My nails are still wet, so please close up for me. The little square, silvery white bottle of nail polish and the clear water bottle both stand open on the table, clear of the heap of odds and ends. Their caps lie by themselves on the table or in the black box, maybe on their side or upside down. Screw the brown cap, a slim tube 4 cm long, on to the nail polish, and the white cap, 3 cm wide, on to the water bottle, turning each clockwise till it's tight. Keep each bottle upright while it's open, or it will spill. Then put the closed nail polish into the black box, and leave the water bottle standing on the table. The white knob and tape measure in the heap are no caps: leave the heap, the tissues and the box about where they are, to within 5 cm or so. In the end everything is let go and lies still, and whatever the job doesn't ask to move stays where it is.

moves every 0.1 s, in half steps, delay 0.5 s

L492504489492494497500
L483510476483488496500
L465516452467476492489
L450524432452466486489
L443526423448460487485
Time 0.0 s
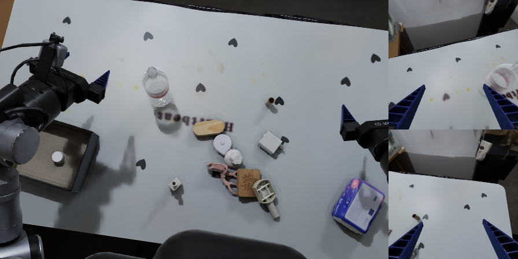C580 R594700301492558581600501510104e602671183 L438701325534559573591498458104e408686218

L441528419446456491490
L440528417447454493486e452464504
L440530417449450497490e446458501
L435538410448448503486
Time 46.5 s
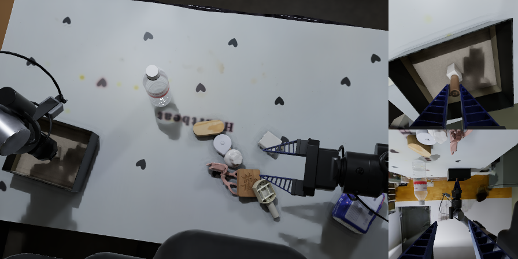C580 R536705268407533515484500401055e601674195 L403739280500600500583500444031e380623242

L500492500
L500484500
L500466500
L502452502
L503430504
L503416504
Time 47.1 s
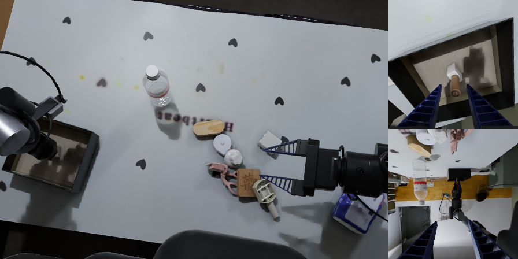C580 R536705268407533515484500401055e601674195 L403739280500600500583500444046e380623242

L501412506
L503418504
L503442504
L503462504
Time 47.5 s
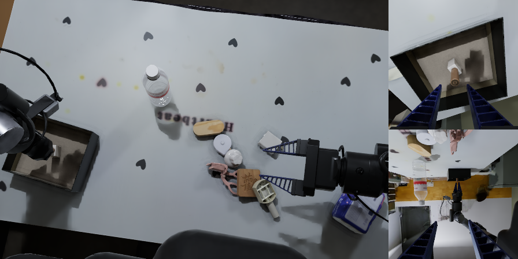C580 R536705268407533515484500401055e601674195 L402734279499600499583500444046e380619240

L502482500
L500494502
hold
hold
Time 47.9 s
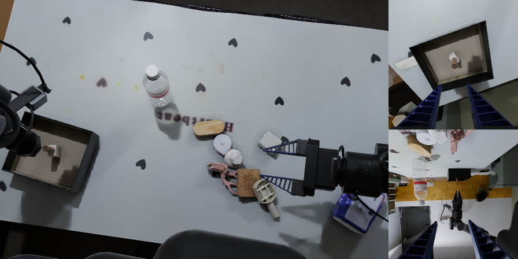C580 R536705268407533515484500401055e601674195 L402717279499600499583500444046e380609235

hold
hold
hold
hold
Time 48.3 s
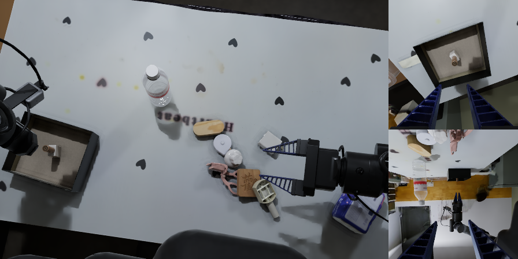C580 R536705268407533515484500401055e601674195 L402712280499600500583500444046e380606233

hold
hold
hold
hold
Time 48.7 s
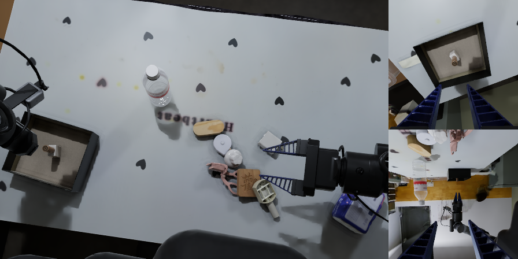C580 R536705268407533515484500401055e601674195 L402712280499600500583500444046e380606233

hold
hold
hold
hold
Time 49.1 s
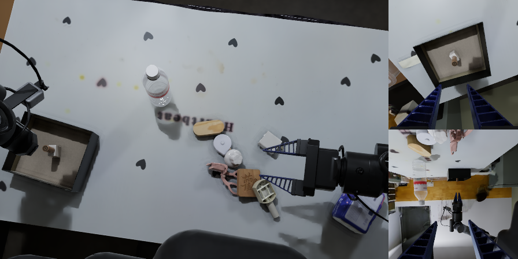C580 R536705268407533515484500401055e601674195 L403712280499600500583500444046e380606233

done
